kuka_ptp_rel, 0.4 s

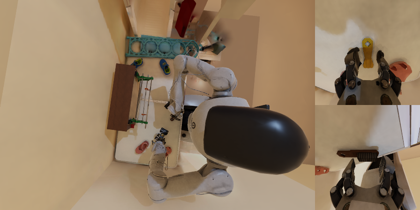R joints -30 -56 -20 -109 110 44 -40, 127 -38 29, -26 22 -94, -64 -77 0, 73. L joints -12 -75 75 -100 35 -3 -5, 263 198 21, -7 -17 -98, -93 36 1, 48. Camera 323 -55 1189, 1 -4 -100, -99 -12 0

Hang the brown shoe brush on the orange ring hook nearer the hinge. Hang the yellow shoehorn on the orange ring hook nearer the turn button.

R: PTP_REL {A1 1.07, A2 -0.45, A3 -1.30, A4 0.34, A5 0.12, A6 -0.73, A7 0.73}
R: GRIP(74.1)
L: PTP_REL {A1 0.39, A2 0.03, A3 -0.09, A4 0.41, A5 0.14, A6 -0.06, A7 0.01}
L: GRIP(49.5)
